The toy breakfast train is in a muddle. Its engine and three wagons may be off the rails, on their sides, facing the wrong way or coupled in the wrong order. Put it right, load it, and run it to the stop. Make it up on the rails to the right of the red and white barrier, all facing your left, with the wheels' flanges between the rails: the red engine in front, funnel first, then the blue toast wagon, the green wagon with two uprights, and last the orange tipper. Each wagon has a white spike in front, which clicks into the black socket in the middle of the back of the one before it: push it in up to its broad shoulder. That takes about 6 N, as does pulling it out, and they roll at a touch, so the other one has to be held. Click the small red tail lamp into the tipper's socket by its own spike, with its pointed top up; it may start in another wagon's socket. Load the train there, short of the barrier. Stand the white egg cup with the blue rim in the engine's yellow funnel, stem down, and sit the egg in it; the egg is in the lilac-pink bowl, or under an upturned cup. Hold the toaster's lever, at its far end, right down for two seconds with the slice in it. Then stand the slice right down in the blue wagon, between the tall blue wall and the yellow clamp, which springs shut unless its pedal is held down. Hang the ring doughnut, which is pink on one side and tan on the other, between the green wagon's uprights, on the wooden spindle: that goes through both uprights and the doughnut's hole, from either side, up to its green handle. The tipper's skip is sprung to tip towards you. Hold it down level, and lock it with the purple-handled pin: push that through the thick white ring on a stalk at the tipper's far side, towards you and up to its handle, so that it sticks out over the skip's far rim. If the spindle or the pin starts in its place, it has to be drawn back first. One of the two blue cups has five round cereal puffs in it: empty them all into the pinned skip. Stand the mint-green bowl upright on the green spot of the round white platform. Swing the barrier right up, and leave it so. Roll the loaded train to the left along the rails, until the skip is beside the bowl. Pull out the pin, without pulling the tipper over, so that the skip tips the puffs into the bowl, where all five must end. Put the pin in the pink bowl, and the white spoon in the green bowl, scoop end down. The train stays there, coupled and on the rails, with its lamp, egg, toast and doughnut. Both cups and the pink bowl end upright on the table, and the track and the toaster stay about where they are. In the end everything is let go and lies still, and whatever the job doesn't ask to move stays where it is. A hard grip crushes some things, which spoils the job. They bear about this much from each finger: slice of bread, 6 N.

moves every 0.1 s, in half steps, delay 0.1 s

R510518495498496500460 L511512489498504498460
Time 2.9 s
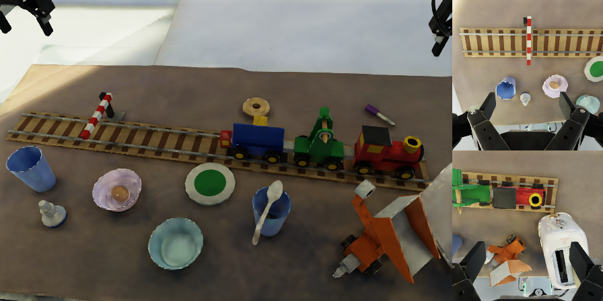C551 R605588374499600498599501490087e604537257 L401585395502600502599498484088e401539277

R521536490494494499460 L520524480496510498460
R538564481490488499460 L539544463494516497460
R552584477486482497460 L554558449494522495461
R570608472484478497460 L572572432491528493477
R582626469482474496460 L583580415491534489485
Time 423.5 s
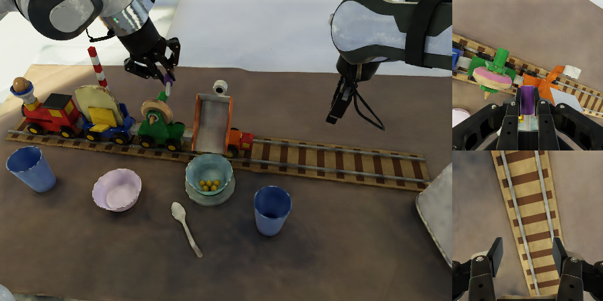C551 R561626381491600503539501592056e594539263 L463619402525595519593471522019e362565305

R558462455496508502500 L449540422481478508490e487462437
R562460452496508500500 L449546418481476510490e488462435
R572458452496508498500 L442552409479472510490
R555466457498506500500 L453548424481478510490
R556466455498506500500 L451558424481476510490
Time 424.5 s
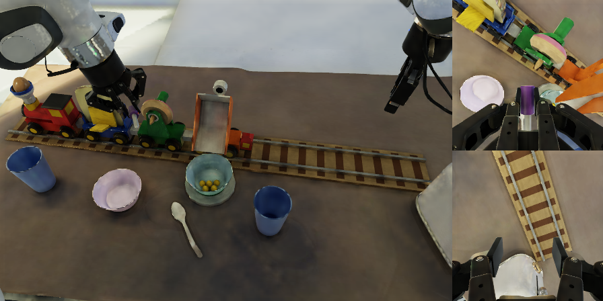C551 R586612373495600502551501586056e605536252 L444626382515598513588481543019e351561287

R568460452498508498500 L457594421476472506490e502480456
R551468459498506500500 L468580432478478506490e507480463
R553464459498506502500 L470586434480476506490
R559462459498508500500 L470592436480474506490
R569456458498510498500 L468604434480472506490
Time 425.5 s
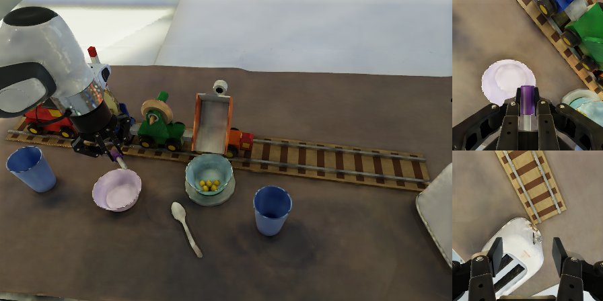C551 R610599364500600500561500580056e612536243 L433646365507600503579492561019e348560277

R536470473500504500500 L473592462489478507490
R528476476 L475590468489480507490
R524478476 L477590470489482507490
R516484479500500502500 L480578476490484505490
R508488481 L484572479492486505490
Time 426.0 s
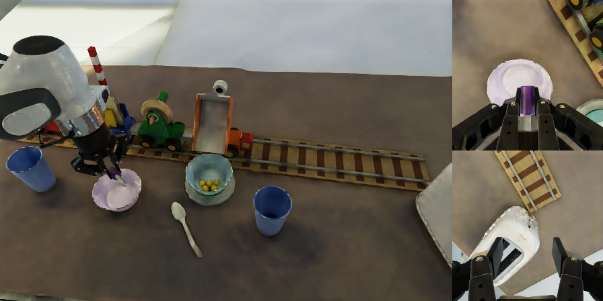C551 R617595362501600500564499577056e613536241 L430656361505600500575496566019e350557275

R502492482 L486566483492486505490
R498494482 L489564485492488503490
R497494484 L489564487492488503490
R497496484 L493558487494488503490e527484516
R497496484 L493556487494488505490e530482518
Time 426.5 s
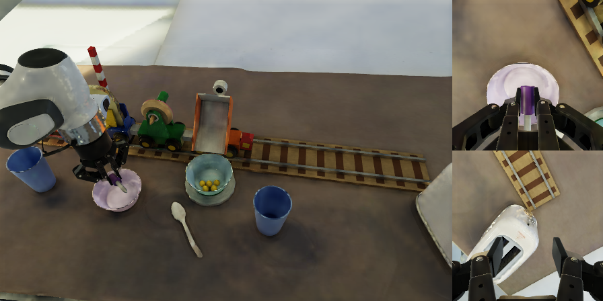C551 R618594362501600501564499577056e614536241 L429661360505600500574496567019e351557275

R497496484 L493556487494490505490
R497496484 L491558487492490505490
R497496484 L491554487492488505490
R497496484 L489548487492488505490
R497496488 L489542489494488505490
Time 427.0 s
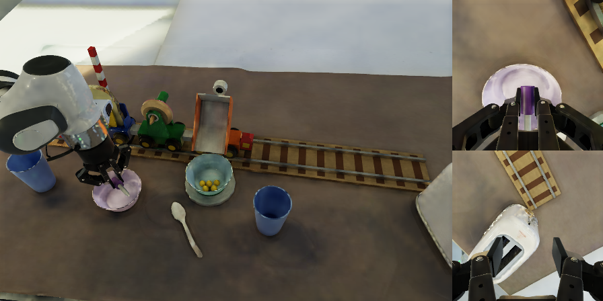C551 R618594361501600500564499577056e614536241 L429664360505600500574497567019e352556276

R495500490 L489538489494488505490
R495502494 L489538487494488505490
R495506494 L489538487494488505490
R496506496 L489538487494488505490
R496506496 L489538487492488505490
R496506496 L491538487492488505490
R496506496 L491538487492488505490
R496506496 L489538487492488503490
R496506496 L489538487492488503490
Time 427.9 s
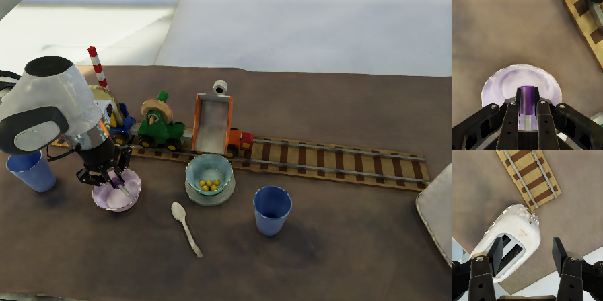C551 R618593360500600500564500577056e614536240 L429665360504600500575497566019e352556277

R498504496 L489538487492488503490
L489538487494488503490
L489536487494488503490
L489536487494488503490
L489538487492488505490
L489538487492488505490
L489538487492488505490
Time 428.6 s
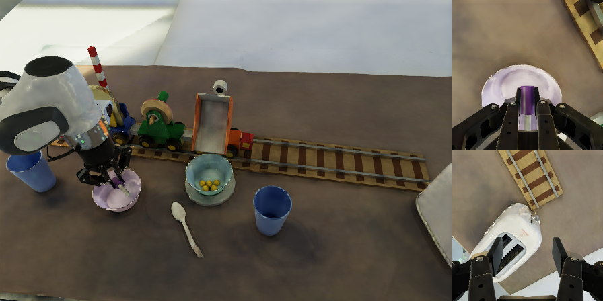C551 R618593359500600500563500577056e614536239 L429665360505600500575497567019e353556277

L489538487492488505490
L489536487492488505490
R498500504 L491532489494490503490
R498500504 L495522490496494502490
R498500504 L495514492
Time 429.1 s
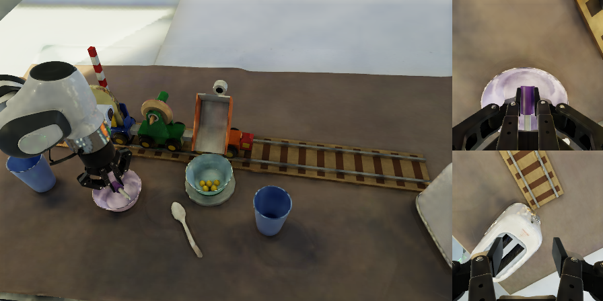C551 R618593359500600500563500578056e614536239 L428668359503600498573499569019e354555278

R498500504 L497510494
L497510494
L497510494
L497510494
L497510494
L499508494
L500506496
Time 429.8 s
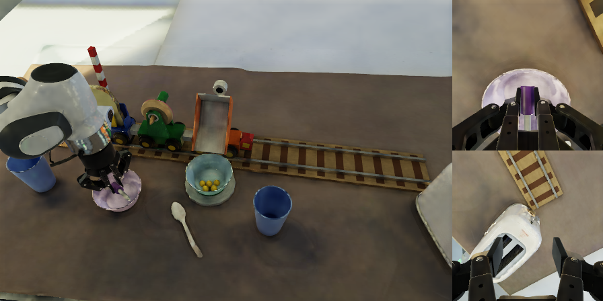C551 R618593359500600500563500578056e614536239 L428669359502600498572500569019e354555278

L502504496
hold
hold
hold
L502500498500498498517
L502500498500498498517
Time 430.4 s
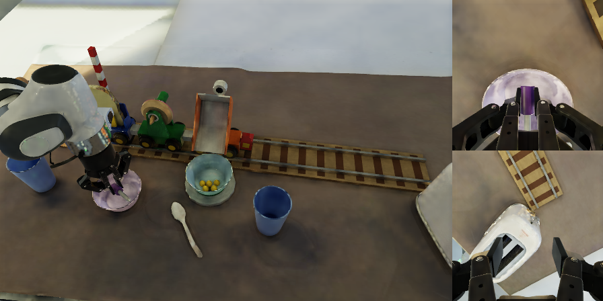C551 R618593359500600500563500578056e614536239 L428669359502600498571500570019e355554278

L502500498498498498517
L500500498498500498509
hold
hold
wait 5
L500480500
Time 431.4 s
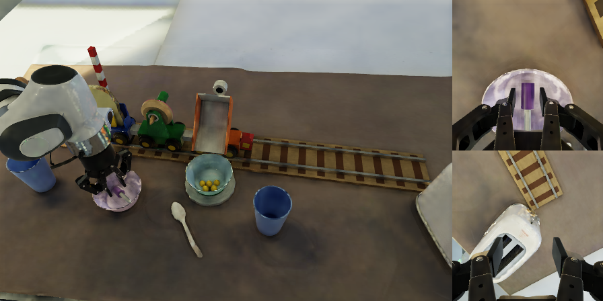C551 R618593359500600500563500578056e614536239 L428669359503600498571500570036e355554278

L500462500
L504432498502502502500
L505408492504504504500
L529402469511508507500
L554404449517510509500
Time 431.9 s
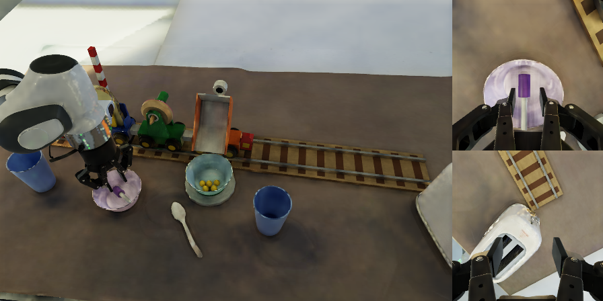C551 R618593359500600500563500578056e614536239 L430662359502600499572500569036e356553276

L582422425521514510500e502488450
L598442405525514514500e512484457
L603466395528516518500
L603486395528514520500
L600504403530514523500
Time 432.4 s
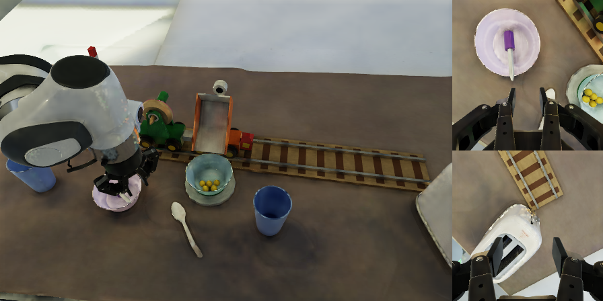C551 R618593359500600500563500578056e614536239 L450649345496599513579495561036e360549270

L603516413532516525500
L600532427532516527500
L597542439534516527500e656442491
L583550457532514525500e659450482
L570552468530512523500
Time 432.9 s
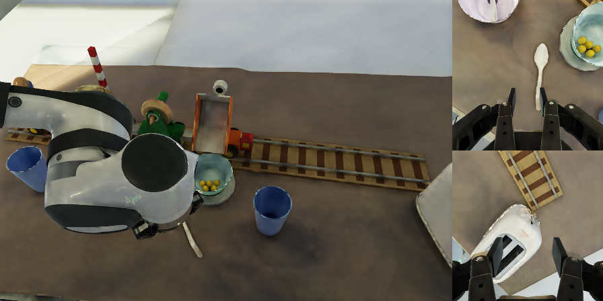C551 R618593359500600500563500578056e614536239 L470653325487595528586497551036e375542271

L555546483524508520500
L545536490519506516500
L528518504515504511500
L515504509510502505500
L505496512508500501500
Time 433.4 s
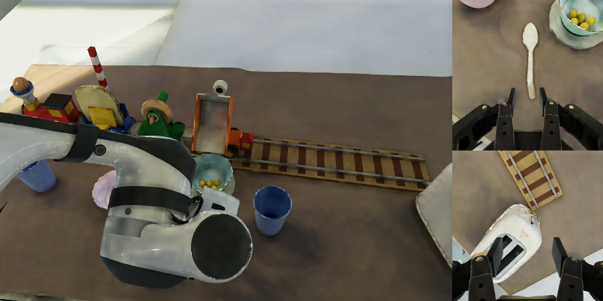C551 R618593359500600500563500578056e614536239 L480661319479590539589501546036e396537268

L501492510506498499500
L499492508506500499500
L499494508506500499500
L497494506
L497494506
L497494506
L497494506
L497494506
L497494506
L497494506
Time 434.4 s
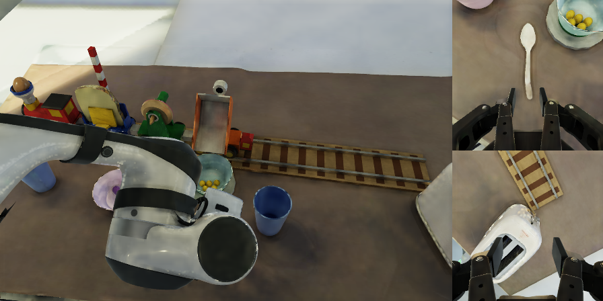C551 R618593359500600500563500578056e614536239 L481661320479589540589501546036e398537268

L496496504
L494498505
L492498503
L492498503
L492498503
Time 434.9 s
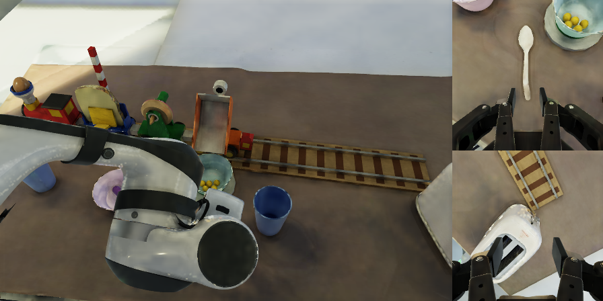C551 R618593359500600500563500578056e614536239 L481661320479588542589500546036e398537268

L492498503
L492498503
L492498503
L492500501
L494500499
L496500496
L498500496
L498500496
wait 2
L493518507500500500518
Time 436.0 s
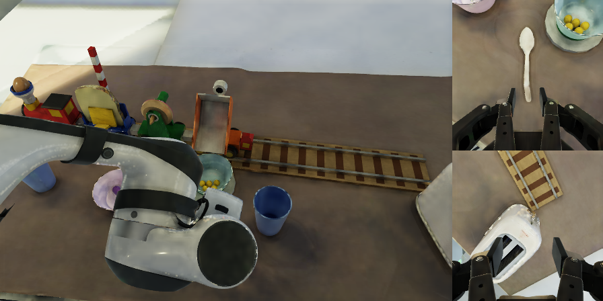C551 R618593360500600500563500578056e614536239 L480661321478588542589500546036e398537267

L487534515500500500518
L489534515500500500518
L494542519498500498505
L498546522
L500550526
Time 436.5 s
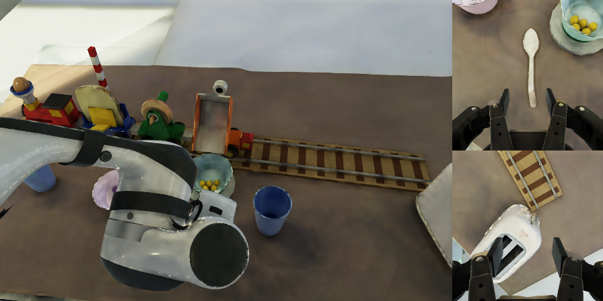C551 R618593360500600500563500578056e614536239 L477664322478588542589500546054e398537267

L504542524
L504538522
L506534522
L506532522
L506530520
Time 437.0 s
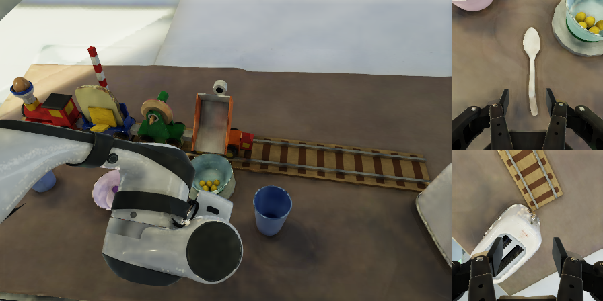C551 R618593360500600500563500578056e614536239 L476668324478588542589501546054e401537268

L506530518
L505530516
L507530515
L507530513
L507526513
